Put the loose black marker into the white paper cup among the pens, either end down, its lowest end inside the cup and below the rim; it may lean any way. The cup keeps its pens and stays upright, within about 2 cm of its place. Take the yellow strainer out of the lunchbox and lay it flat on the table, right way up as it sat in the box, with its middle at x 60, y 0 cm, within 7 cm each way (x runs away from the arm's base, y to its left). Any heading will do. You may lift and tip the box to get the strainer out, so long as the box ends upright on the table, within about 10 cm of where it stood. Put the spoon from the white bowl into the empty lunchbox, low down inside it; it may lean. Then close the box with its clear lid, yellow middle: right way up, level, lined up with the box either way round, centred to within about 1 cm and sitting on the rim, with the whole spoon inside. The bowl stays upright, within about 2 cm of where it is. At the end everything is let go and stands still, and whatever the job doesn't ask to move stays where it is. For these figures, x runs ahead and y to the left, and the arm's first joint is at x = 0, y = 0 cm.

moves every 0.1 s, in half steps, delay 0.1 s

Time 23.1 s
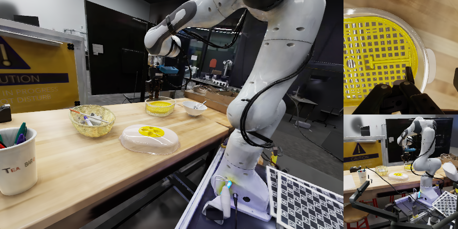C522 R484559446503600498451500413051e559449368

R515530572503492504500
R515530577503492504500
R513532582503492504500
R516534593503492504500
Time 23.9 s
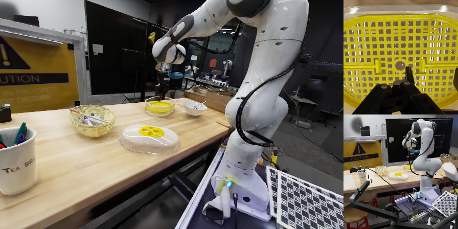C522 R493566466501600499456500410051e557452377

R501540561
R495550542
R490552529
R487544522
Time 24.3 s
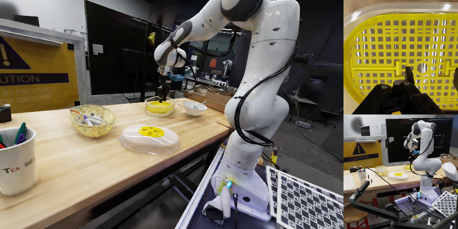C522 R496570472501600499458500409051e555454382

R488538521
R488534519
R489532517
R492532516
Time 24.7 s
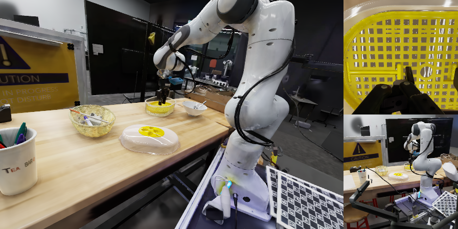C522 R495575473501600499458500409051e554455385

R492532516
R493532514
R493528514
R494522513
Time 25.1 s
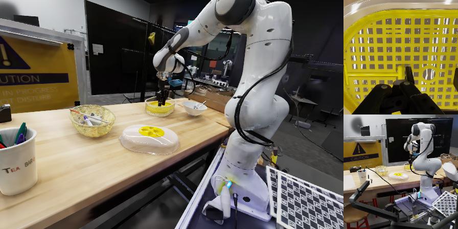C522 R495578474501600499458500409051e553456386

R494518513
R494514513
R495512511
R495512511
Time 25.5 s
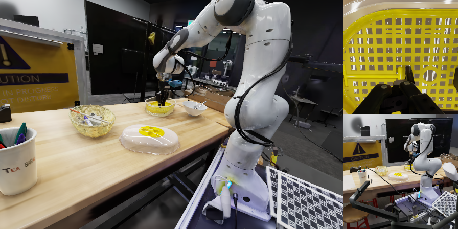C522 R495579474500600499458500409051e552457387

R496512509
R496510507
R498504504
R496500503
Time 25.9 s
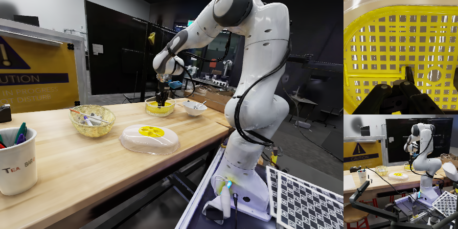C522 R495580475500600500458500409051e552457387

R496496500
R496496500
R496496500
hold
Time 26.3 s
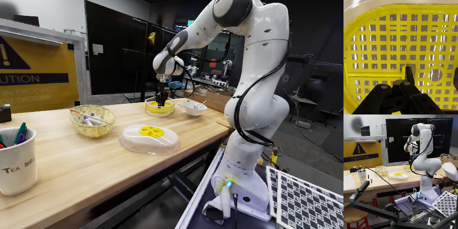C522 R494580475500600500459500409051e552457388

hold
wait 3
R498502495498498499500
R496502494498496499500
R496502494
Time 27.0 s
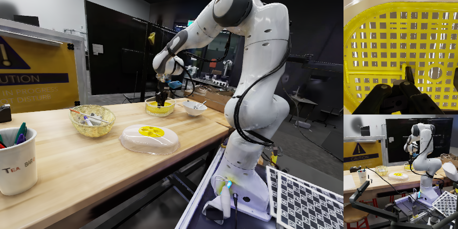C522 R494580475499600501459500409051e552457388

R498502495
R502502496
R502502496
R504502497
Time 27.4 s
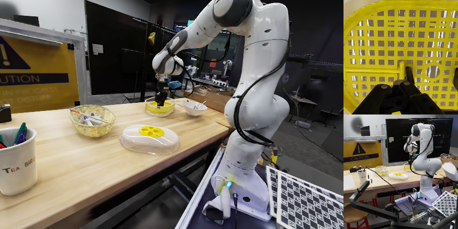C522 R493580475499600500460500408051e552457388

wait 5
R500504500
R500510500
R500516500
R499516502
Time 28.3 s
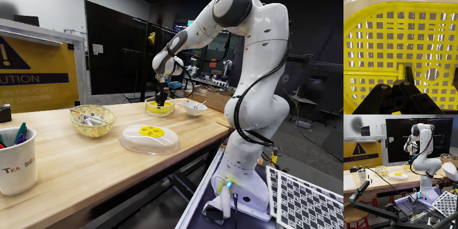C522 R494581474500600499460500408051e552457388

R499510502
R498508504
R498508504
R498508504
R498508504
R498508504
R498508504
R498508504
R499508502
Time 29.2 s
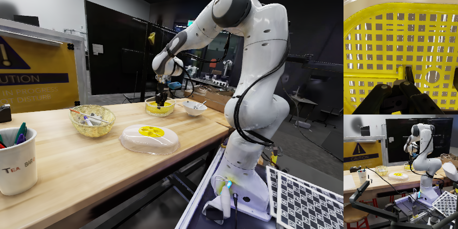C522 R494582474500600499460499408051e552458388

R499506502
R500506500
R500506500
R500506500500500500460
R500506500500500500460
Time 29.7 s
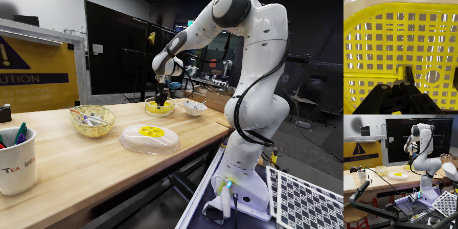C522 R494582474500600500460500408049e552458388

R500506500500500500460
R500506500500500500460
R500506500500500500460
R500506500500500500460
